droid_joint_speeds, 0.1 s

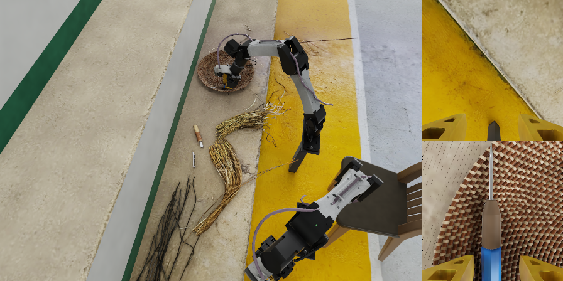R joints -30 130 100 -47 -22 -52, 450 -420 35, 38 22 -90, 41 -91 -5, 31. L joints 52 72 79 -72 1 0, 171 447 242, 25 32 -91, 79 -62 0, 35. Camera 292 605 1153, 12 -51 -85, -97 -23 0

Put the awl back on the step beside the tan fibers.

[0.00, 0.00, 0.00, 0.00, 0.00, 0.00, 0.67, 0.00, 0.00, 0.00, 0.00, 0.00, 0.00, 0.62]
